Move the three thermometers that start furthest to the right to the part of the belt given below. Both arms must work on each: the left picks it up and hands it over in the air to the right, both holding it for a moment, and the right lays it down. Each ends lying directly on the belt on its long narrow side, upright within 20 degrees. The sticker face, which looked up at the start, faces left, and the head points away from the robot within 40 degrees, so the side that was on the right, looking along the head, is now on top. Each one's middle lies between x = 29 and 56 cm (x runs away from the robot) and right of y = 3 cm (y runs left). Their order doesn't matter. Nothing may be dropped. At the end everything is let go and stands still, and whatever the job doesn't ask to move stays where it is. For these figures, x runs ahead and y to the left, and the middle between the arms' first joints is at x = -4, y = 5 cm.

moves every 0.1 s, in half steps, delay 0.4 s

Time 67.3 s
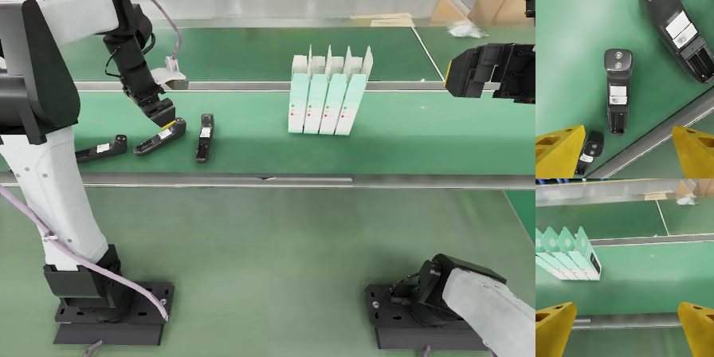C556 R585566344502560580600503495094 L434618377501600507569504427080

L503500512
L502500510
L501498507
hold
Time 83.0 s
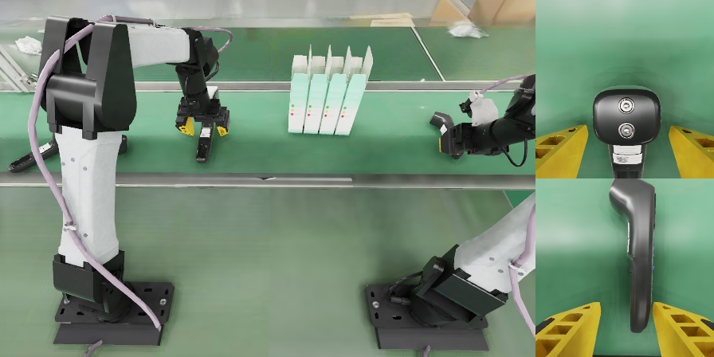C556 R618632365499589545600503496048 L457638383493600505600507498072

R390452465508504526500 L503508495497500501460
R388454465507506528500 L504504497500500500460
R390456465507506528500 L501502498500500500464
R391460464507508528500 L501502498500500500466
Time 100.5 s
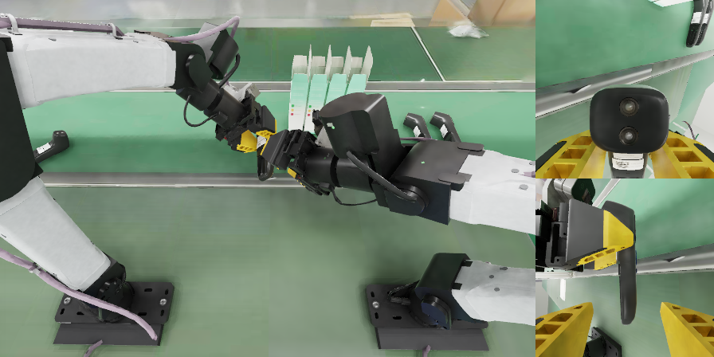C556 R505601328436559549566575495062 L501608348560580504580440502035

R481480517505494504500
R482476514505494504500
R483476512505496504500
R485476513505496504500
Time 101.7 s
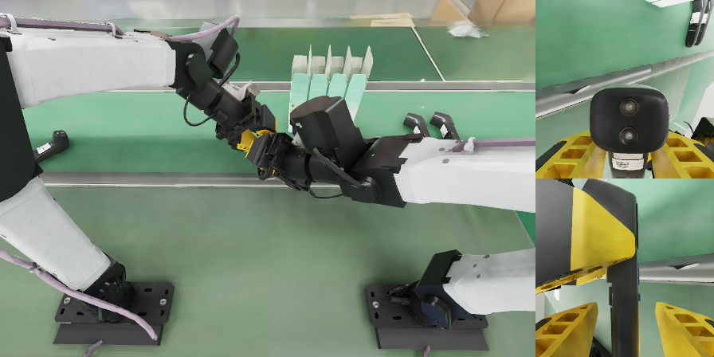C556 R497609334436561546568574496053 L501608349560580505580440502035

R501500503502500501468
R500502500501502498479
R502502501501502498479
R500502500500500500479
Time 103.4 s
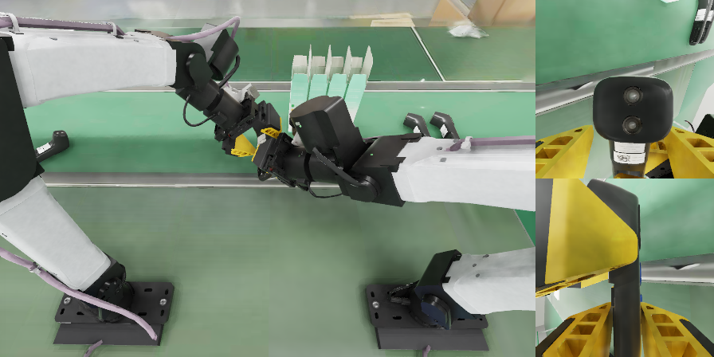C556 R497609334436562546568574496022 L500609347559581503580441503063

R647534475505498456490 L448454489515506492500
R653538471504496453490 L473470492512506493500
R653538471505492452490 L487480494510504494500
R651540470504490449490 L496486494507504494500
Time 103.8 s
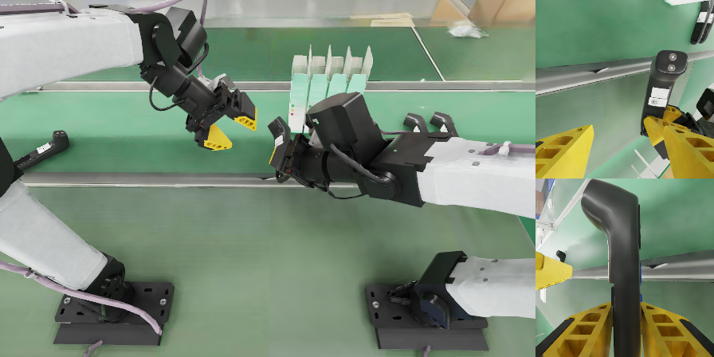C556 R509610333444569546575566494022 L487601346558582501582443508063

R649540471504488449490 L496488494506502496500
R638540488502486450490 L496488494
R627540503500484453490 L494488493
R605538539497482459490 L496492494
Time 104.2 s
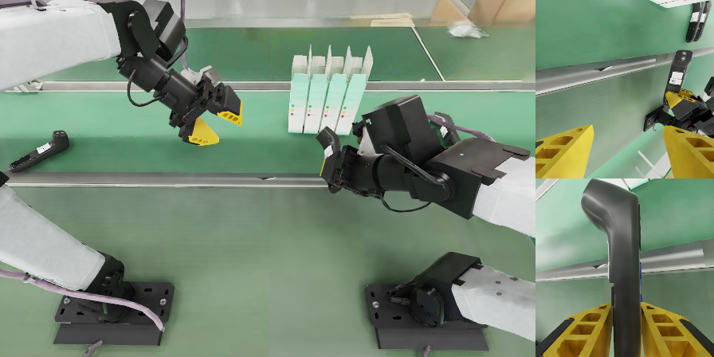C556 R536615330464580548589545490022 L482597345559581503581441503063

R591542565493482463490 L496498494
R574534595493482468490 L498506495
R570514618499484473490 L499508497
R565504628505486476490 L499504497
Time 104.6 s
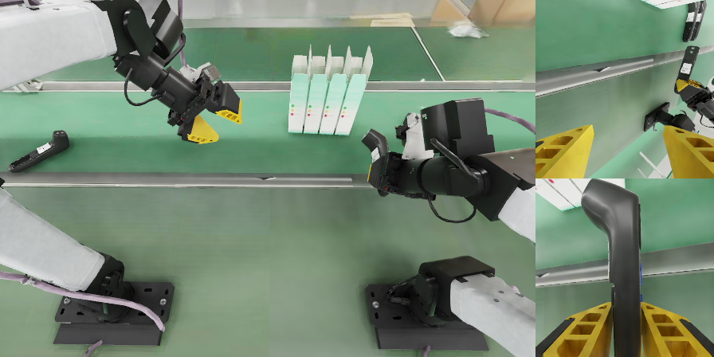C556 R561618331486584552597523489022 L482595345560580505580440501063

R566508627503490475490
R550530604501494480490
R542544589499496484490
R526554557498498490490
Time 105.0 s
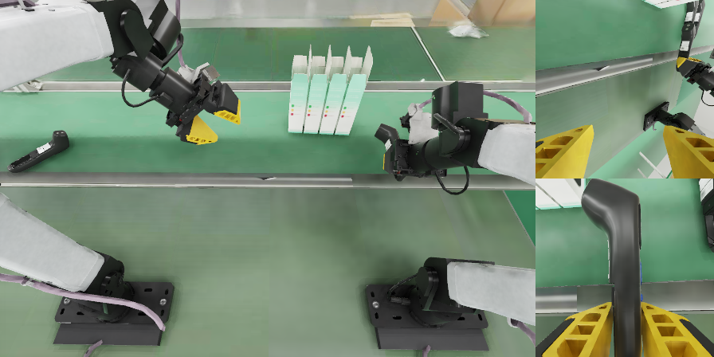C556 R575625347497588547599508493022 L482596345560580504580439501063

R518556537499500493490
R511544519
R507536508
R504526500
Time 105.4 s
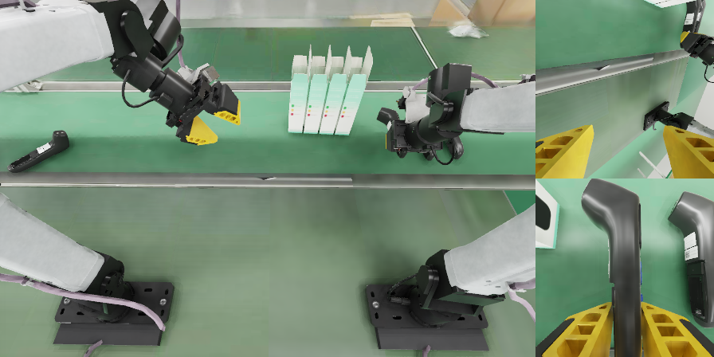C556 R582631366502588548600499497022 L482596344560580504580439501063

R503522493
R502516490
R503514488
R502514487
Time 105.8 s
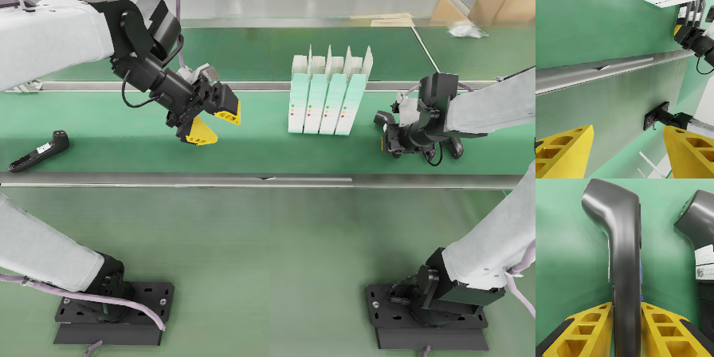C556 R584638370504587549600497497022 L482596344560580504580439501063

R502514487
R502514487
R502512487
R501510489
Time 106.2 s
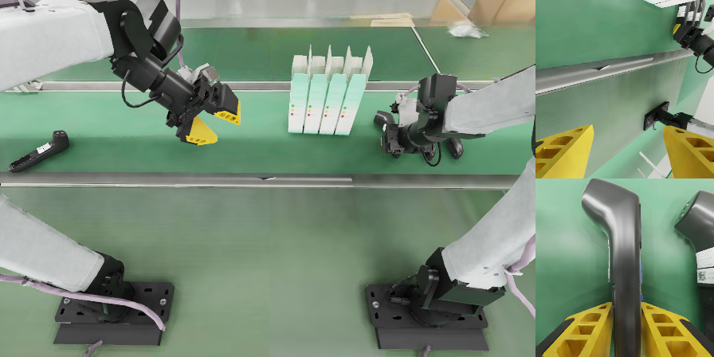C556 R584638371504587549600497497022 L482596344560580504580439501063

R501510489
R501508489
R501508489
R501504489496502500527
R500500491496502500527
R500490491497500501521
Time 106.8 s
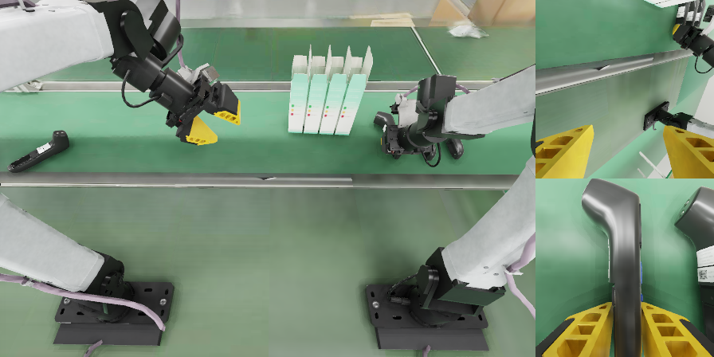C556 R584639371505587549600496497022 L482596344560580504580439501063

R500478496
R500458491
R500438491
R499406488508500502500
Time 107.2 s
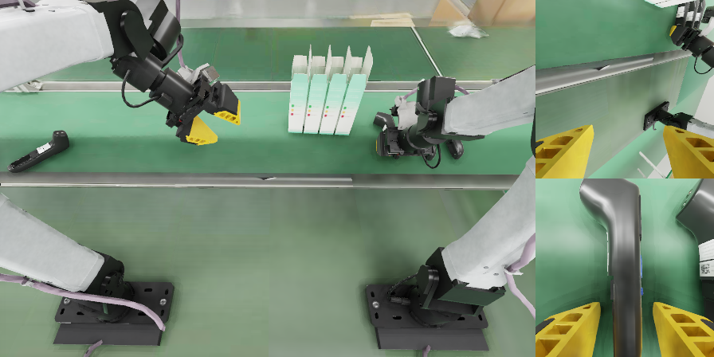C556 R584640369505588548600496497048 L482596344560580504580439501063

R502384487511500501500
R502374487515500501500
R503374493518500500500
R502392501518498500500
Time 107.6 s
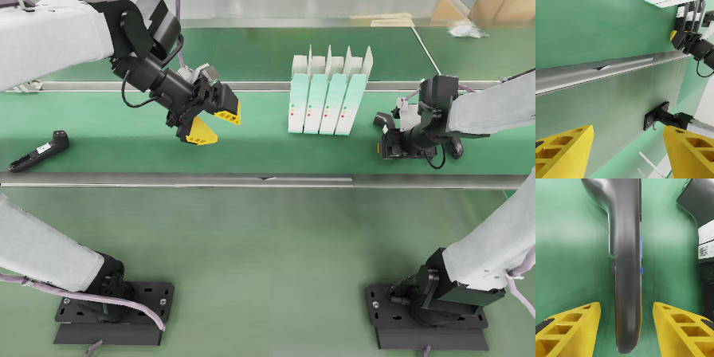C556 R584639365505590543600496497048 L482596344560580504580439501063

R502410505518498500500
R500434513516498499500
R500448518513498500500
R499456520512498499500
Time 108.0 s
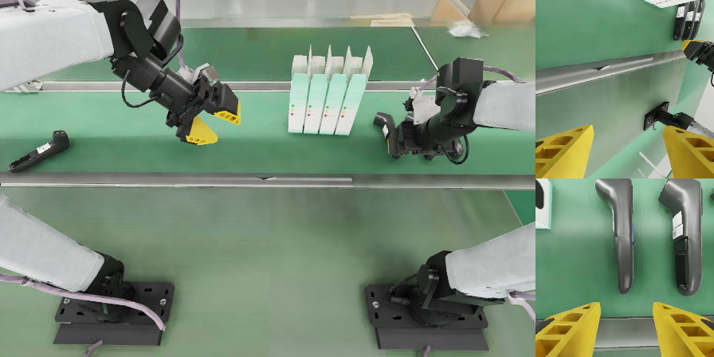C556 R584625357505591541600497496048 L482596344560580504580439501063

R499458520512498499500
R500458522513498500500
R498458523513496500500
R498462519511496501500
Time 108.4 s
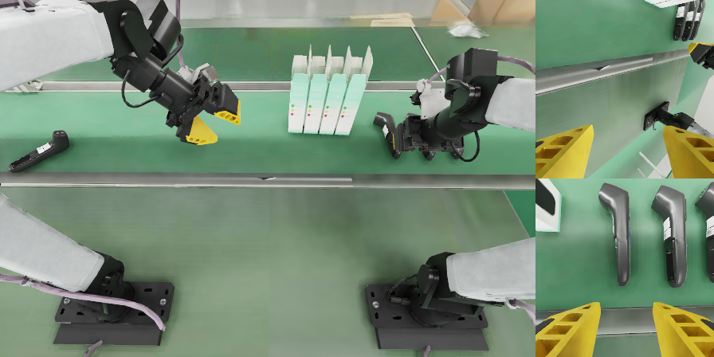C556 R584620356505590543600496495048 L482596344560580504580439501063

R499476511506498501500
R498490504
hold
hold
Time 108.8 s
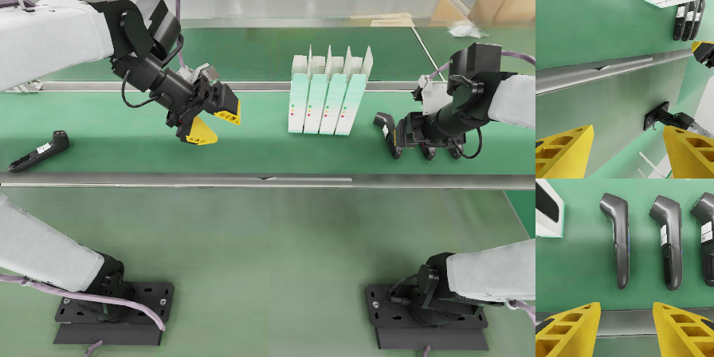C556 R584617357506589546600496496048 L482596344560580504580439501063

hold
hold
hold
hold
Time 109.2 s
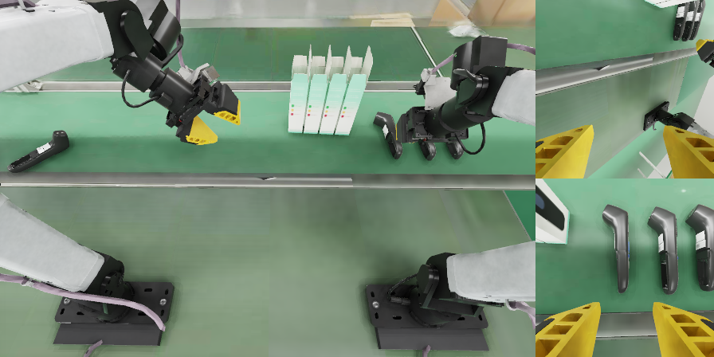C556 R584615358505588547600496496048 L482596344560580504580439501063

hold
hold
hold
hold
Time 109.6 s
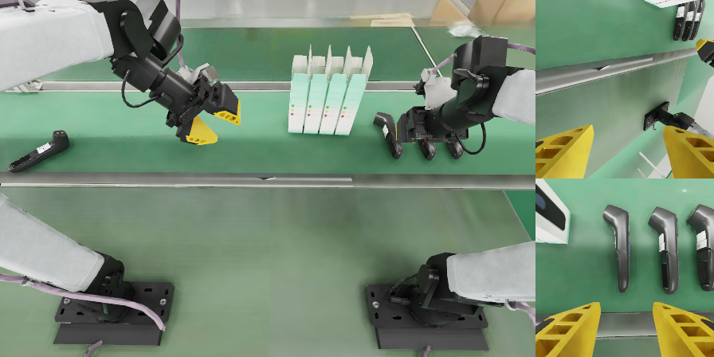C556 R584615358505588547600496496048 L482596344560580504580439501063

hold
hold
hold
hold
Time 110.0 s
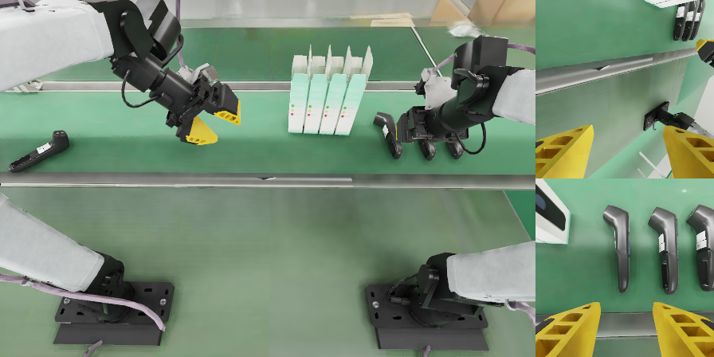C556 R584615358505588547600496496048 L482596344560580504580439501063

done
